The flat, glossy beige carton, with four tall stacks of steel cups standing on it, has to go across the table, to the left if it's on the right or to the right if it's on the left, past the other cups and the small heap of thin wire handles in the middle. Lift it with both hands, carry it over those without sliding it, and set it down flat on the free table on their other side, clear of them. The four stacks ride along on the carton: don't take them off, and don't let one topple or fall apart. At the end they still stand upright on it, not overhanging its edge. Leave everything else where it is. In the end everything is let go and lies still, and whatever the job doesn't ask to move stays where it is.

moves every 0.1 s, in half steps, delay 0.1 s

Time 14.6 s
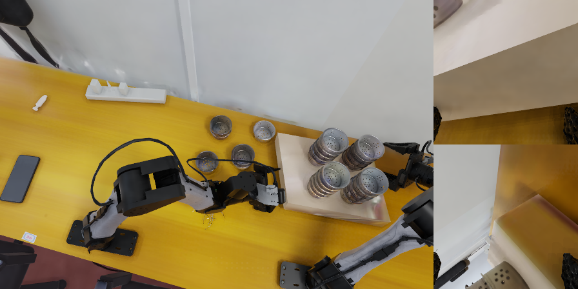C565 R626716344441550563496576435094 L549726326586539533510551414093

R434498491479496532500 L520460474519498481500
R448500494484498525500 L510466484513492482500
R463500498487500518500 L502476489512490486500
R478502500490500512500 L495484495511490490500
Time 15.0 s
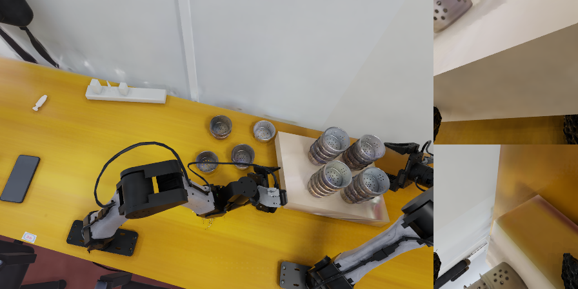C565 R625716344441550563495576436094 L550724327584535541517555418093

R478504500490500512500 L494482489517490495500
R478504500491498510500 L495480483522488496500
R480504499491498510500 L493480481526484500500
R480504499491498510500 L491482481526482500500
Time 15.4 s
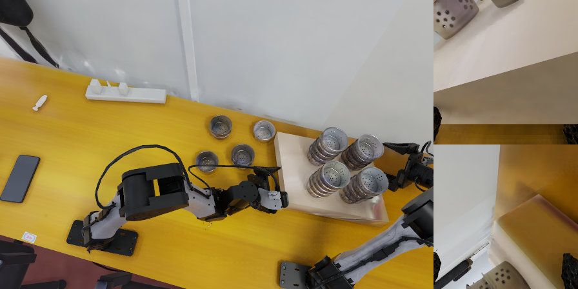C565 R625716344441549564494576435094 L550723326583532546519561423093

R480504499491498510500 L491484483524480500500
R480506499491498508500 L489486486524480500500
R482506499491498508500 L488488488523478502500
R482506499491498506500 L488490490521476503500
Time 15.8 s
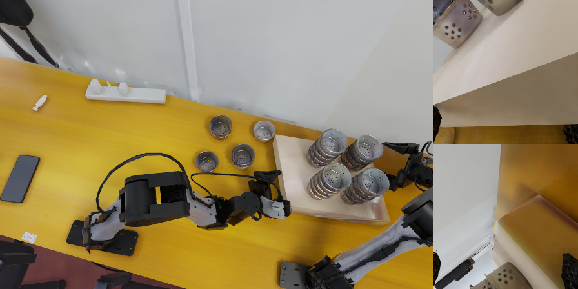C565 R625716344441548564492576435094 L549721324579528555521572434094

R484506499493496505500 L496492488524486510500
R483506497493496505500 L502492488529496515500
R484506499492496503500 L508496487532506521500
R486508498492496503500 L508498488533508525500
